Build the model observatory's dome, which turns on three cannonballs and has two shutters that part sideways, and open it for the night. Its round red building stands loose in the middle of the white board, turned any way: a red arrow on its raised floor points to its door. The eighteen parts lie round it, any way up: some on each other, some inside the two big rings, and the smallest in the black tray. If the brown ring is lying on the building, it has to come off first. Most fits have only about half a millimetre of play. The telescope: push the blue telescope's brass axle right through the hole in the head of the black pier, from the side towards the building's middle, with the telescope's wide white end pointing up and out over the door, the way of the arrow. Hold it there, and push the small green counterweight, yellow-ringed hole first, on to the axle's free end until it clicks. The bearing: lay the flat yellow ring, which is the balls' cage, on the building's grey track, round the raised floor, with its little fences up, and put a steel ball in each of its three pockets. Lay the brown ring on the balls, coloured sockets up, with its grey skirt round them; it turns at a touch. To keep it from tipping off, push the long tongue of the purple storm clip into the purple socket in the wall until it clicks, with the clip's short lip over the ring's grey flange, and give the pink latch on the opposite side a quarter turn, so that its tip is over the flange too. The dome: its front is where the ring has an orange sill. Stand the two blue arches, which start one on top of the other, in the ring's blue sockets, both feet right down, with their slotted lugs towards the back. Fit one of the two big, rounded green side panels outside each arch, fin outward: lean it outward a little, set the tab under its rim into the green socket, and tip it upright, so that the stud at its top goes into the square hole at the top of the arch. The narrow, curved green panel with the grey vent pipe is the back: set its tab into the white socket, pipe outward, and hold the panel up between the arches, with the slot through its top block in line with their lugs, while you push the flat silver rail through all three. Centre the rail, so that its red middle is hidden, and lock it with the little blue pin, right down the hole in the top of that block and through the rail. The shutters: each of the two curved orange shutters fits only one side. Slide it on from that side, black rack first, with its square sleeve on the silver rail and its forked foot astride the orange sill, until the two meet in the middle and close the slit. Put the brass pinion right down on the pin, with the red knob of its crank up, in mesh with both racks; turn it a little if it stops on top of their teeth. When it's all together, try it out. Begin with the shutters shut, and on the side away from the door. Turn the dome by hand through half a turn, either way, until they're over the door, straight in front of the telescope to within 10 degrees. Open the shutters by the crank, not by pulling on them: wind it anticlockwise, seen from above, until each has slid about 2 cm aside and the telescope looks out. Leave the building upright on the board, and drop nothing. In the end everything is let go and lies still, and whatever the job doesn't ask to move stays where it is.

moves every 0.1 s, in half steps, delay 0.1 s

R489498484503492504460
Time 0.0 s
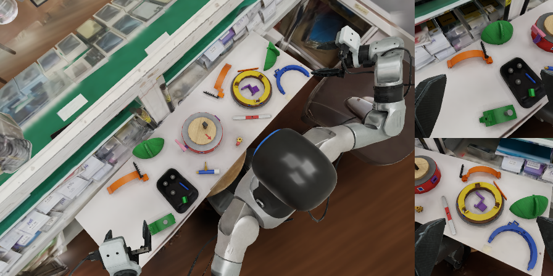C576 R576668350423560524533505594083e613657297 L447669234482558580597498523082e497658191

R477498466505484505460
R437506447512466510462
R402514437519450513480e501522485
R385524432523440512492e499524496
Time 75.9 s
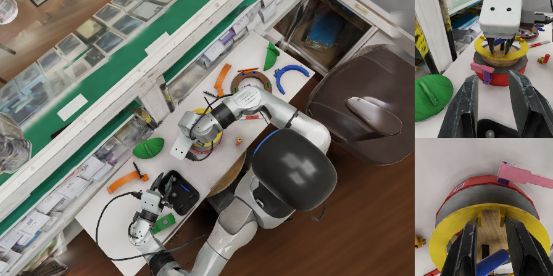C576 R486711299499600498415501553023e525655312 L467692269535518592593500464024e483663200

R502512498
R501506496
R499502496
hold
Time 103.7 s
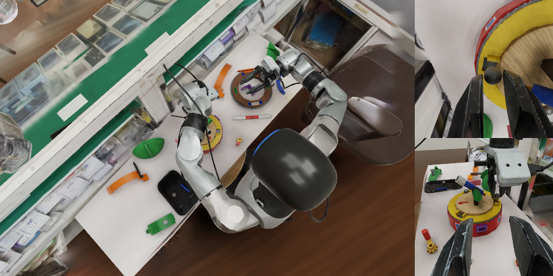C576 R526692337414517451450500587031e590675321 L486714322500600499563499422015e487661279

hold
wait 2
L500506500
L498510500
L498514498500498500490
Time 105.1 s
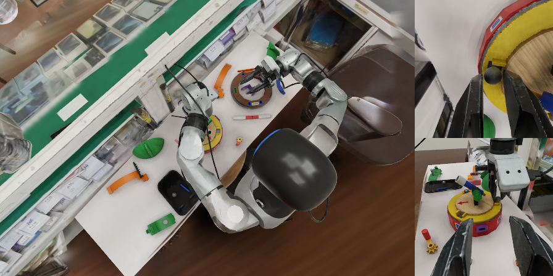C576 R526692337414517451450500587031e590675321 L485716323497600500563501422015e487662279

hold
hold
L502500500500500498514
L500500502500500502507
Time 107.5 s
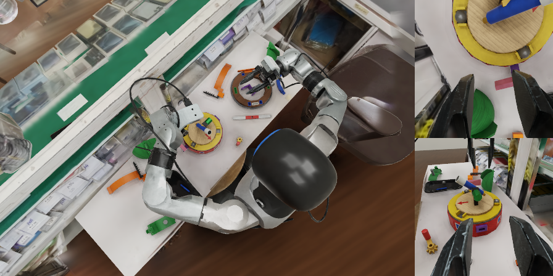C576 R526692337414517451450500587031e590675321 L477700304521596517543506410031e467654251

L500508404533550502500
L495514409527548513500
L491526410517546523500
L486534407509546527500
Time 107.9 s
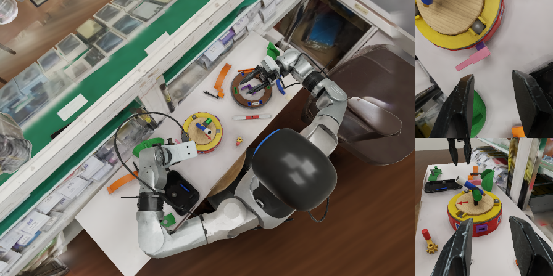C576 R526692337414517451450500587031e590675321 L474703285525593526519521404031e467654227

L488544405498546531500
L487554401488546533500
L489554410479542530500
L490552416476538525500
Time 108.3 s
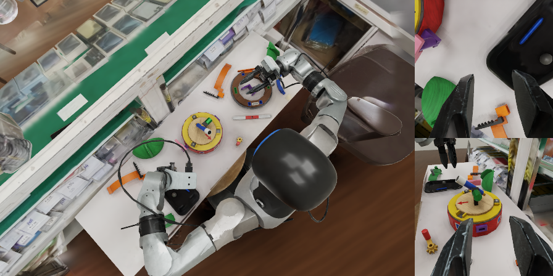C576 R526692337414517451450500587031e590675321 L470710268512598519490520402031e472651216

L493546430477532519500
L496542438477526517500
L500536455481518510500
L501532465485512507500
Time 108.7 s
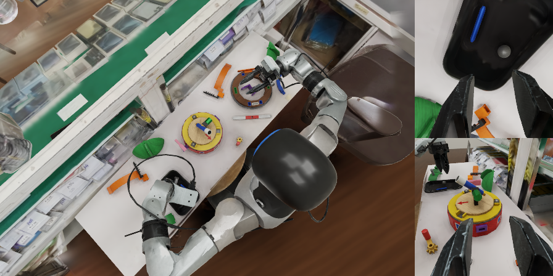C576 R526692337414517451450500587031e590675321 L468717257500600505471505404031e473650214

L502522479492506502500
L506512487
L507508493
L507508493
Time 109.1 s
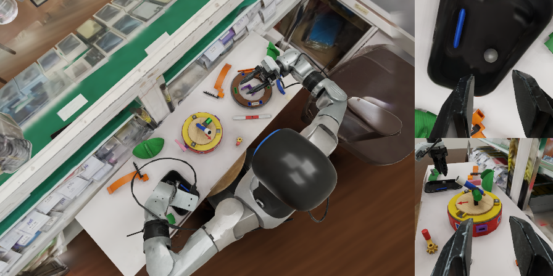C576 R526692337414517451450500587031e590675321 L467719254498600501467500406031e473651214

L507506493
L509506492
L505504495
L504502497
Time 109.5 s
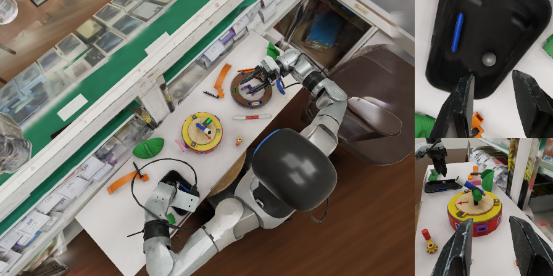C576 R526692337414517451450500587031e590675321 L468720253499600500467500406031e473651213

hold
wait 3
L498514502
L497524505
L495528505
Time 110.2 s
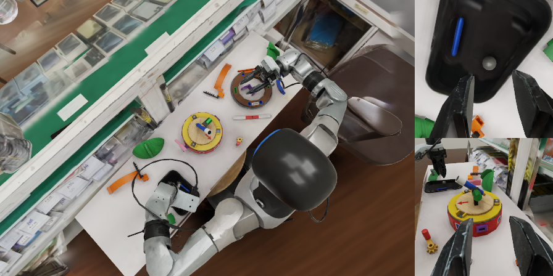C576 R526692337414517451450500587031e590675321 L469721254500600501466500406031e473652214

L496526501
L498522500
L500518498
L500512498
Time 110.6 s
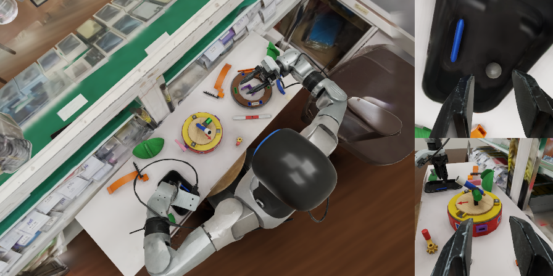C576 R526692337414517451450500587031e590675321 L469725254500600501466501406031e472654215

L500512498
L500514500
L500516500
L500514500
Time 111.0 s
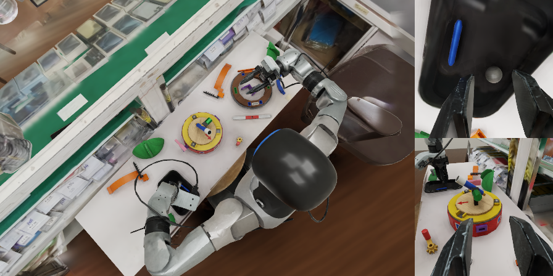C576 R526692337414517451450500587031e590675321 L468727254499600501466501406031e471655216

L500510498
L500506498
L502504498
hold
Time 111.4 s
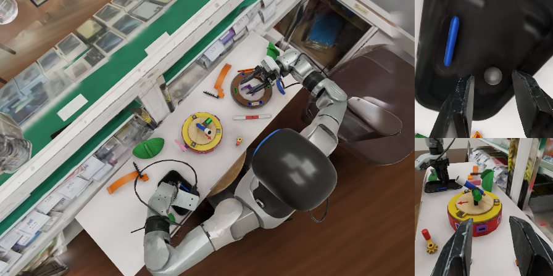C576 R526692337414517451450500587031e590675321 L468729254499600501467500406031e471655216

hold
hold
hold
L502500500500502498469
L500500500500502500469
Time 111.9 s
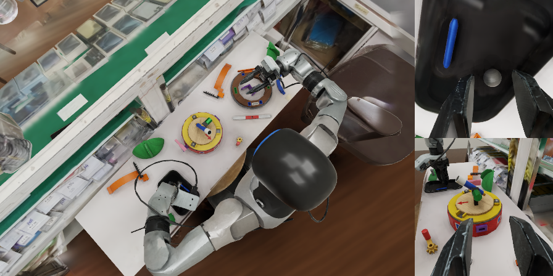C576 R526692337414517451450500587031e590675321 L468729254499600500467500406024e471656216

L500500500500500500483
L500500502502500500486
L500500502502500500486
L500500502500500500486
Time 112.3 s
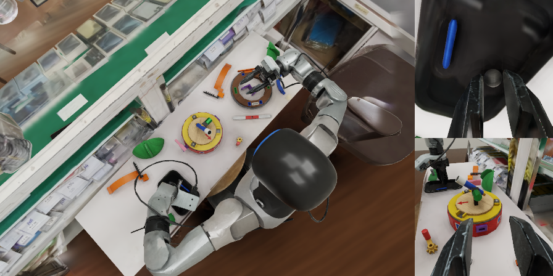C576 R526692337414517451450500587031e590675321 L468729254499600500467500406015e471656216

hold
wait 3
L500484500
L500470500
L502458500
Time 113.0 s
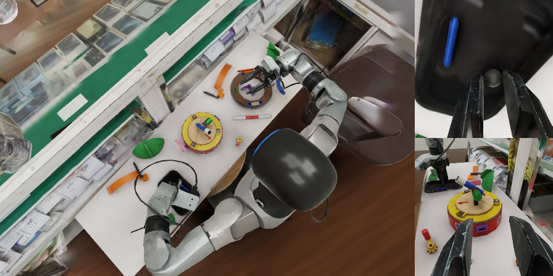C576 R526692337414517451450500587031e590675321 L468728254499600500467500406015e471655216

L502454502
L502468502
L502484502
L500494502
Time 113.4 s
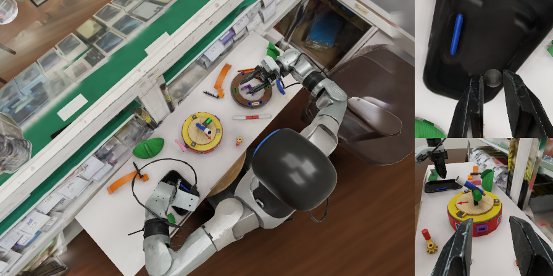C576 R526692337414517451450500587031e590675321 L468722254499600500467500406015e473652214

L498494502
L498494502
L498496502
hold
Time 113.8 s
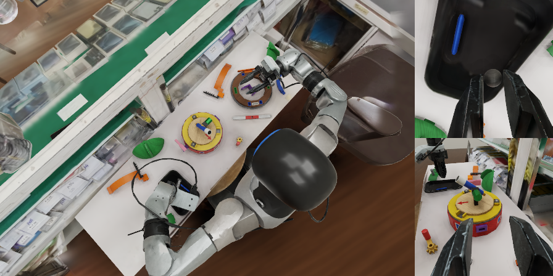C576 R526692337414517451450500587031e590675321 L468722254499600500467500406015e473652214

hold
hold
R514502511504510491500 L506492519513496493490
R527504523507518482500 L513486538524490487490
R539500535512530469500 L525472568541482478490
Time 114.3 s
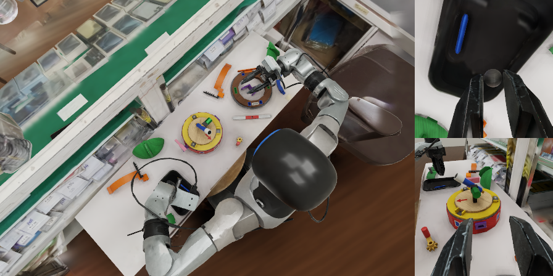C576 R528693338414521454453501588031e592673320 L469721256501600504468504405015e473652214

R541494545515540462500 L533464589552476474490
R539484545515540462500 L536454603561472470490
R531472547512538469500 L539450607564474471490
R523458545510534478500 L541444608562476474490
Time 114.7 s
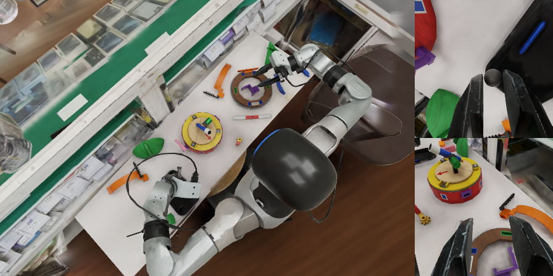C576 R537693346414546477475502597031e599660317 L474714271513592536484537409015e473651214

R516450542507530482500 L543440610560476474490
R502450534504520489500 L547436609557480479490
R495454527503514493500 L547434605554484484490
R496470519504508499500 L547428599545492491490
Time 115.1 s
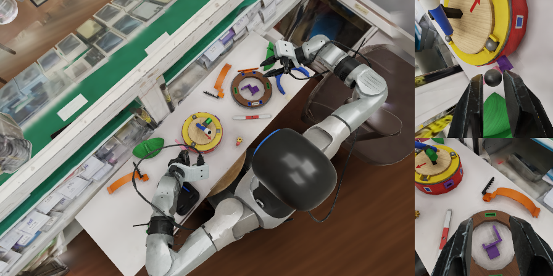C576 R541687352419558491490501599031e600647316 L482704290518571568502568427015e472653216

R500486510 L547422597538496497490
R500492508 L550418590522508508490e470544569
R501496506 L552418582509518515490e472536589
R503498506 L545424563491532526490
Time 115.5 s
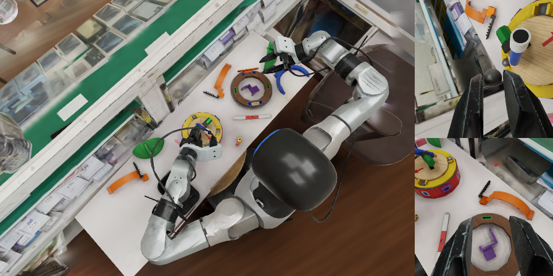C576 R540684353419558493491500600031e599646316 L492692307522557579502581441015e467658226

R503498506 L535434544476540535490
R503498506 L527460521462542534490
R503500504 L526476509457544529490
L518492499452544527490
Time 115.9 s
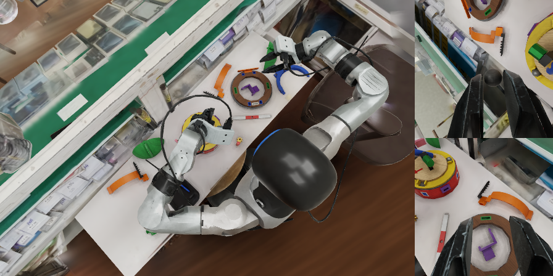C576 R540684353419558493492500600031e599646316 L501680314529573562470569434015e466655244

L517500495452544526490
L513508491452544526490
L512514490452544526490
L510528486450544524490
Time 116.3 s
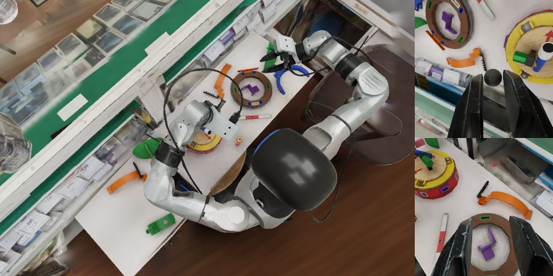C576 R540684353419558494493500600031e599646316 L505681313529591529440540431015e470650259

L507538484450544524490
L505568485453540521490e559480566
L503592485455538521490
L500604488466526515490
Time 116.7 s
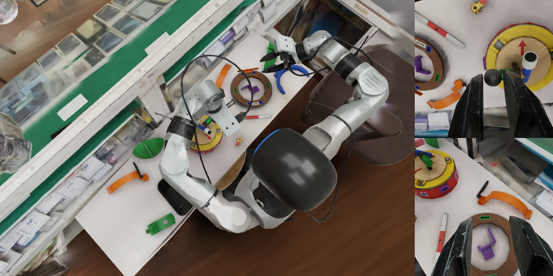C576 R540684353419558494493500600031e599646316 L508690310518598493419511443015e479648272

L495596497480516510490
L490582500491506506490
L493570503497504507490e521526516
L491550504e516508511
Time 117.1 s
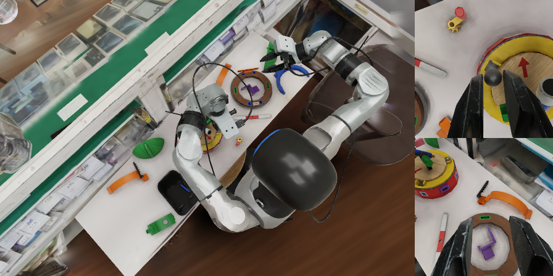C576 R540684353419558494493500600031e599646316 L509707308513597478413500451015e486655279

L493540503
L495522505
L497510505
L496504503
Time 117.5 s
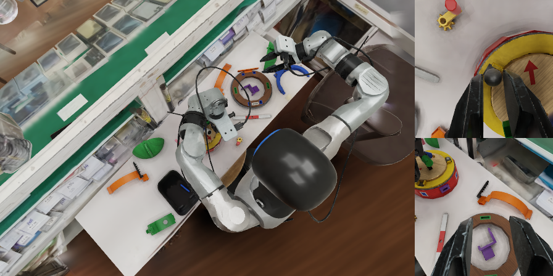C576 R540684353419558494493500600031e599646316 L509713308511597477412499452015e488657280

hold
hold
hold
hold
hold
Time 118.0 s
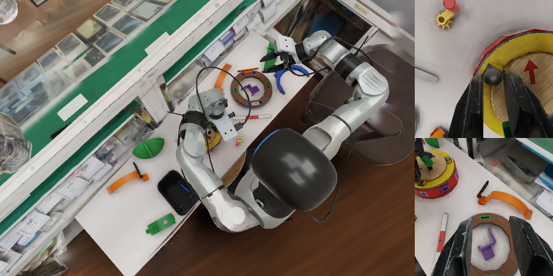C576 R540684353419558494492500600031e599646316 L508713308511597478412498452015e488657280

hold
hold
L498504502
L499508504
L499512506
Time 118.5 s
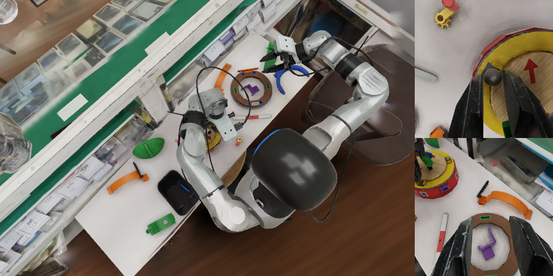C576 R540684353419558494493500600031e599646316 L508714309510597478412498452015e488657280

L498510502500498498490
L496512501
L498512498e507494505
L498512500e509492506
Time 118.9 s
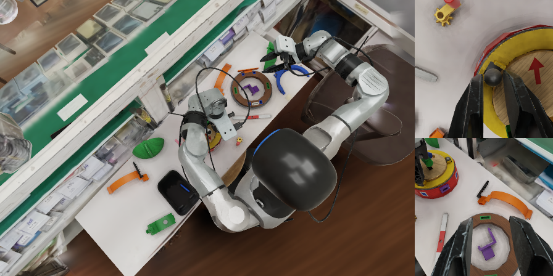C576 R540684353419558494492500600031e599646316 L508716309511597478413499452015e489659281

L500506498
hold
hold
hold
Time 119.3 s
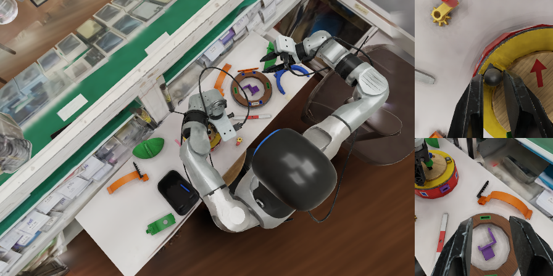C576 R540684353419558494492500600031e599646316 L508717309511597478412499452015e490658281

hold
L498500500500500500514
L498500500500500502507
hold
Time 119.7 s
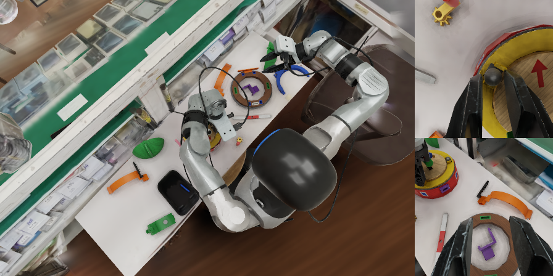C576 R540684353419558494492500600031e599646316 L508717309512597478413500451020e490658281

L496502501
L496492503
L495482505
L498464509
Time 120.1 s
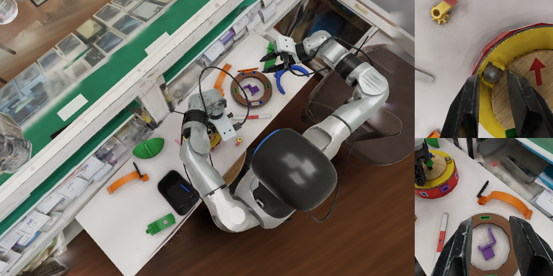C576 R540684353419558494492500600031e599646316 L507716309510597478412498452022e491657281

L501448514
L504460511
L507480507
L507492503e507490503
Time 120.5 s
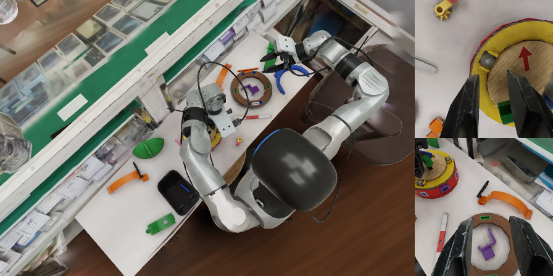C576 R540684353419558494492500600031e599646316 L506710310509597477413497452022e491655282

L507494503
L505496503
L507500503
L507498503
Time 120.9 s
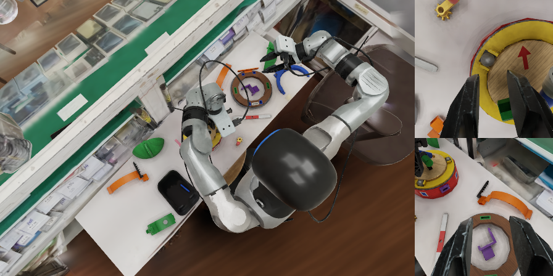C576 R540684353419558494492500600031e599646316 L506710311509597478413497452022e491654282

L504500501
hold
hold
hold
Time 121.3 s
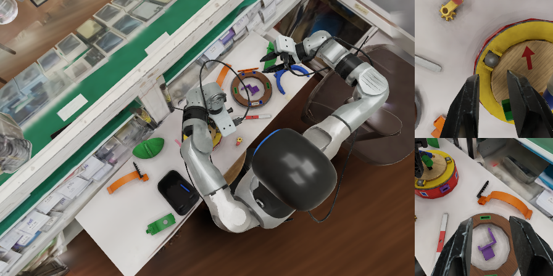C576 R540684353419558494492500600031e599646316 L507710311511597478412499452022e492654282

hold
hold
hold
R503508504509494496509
R505514507519488492509
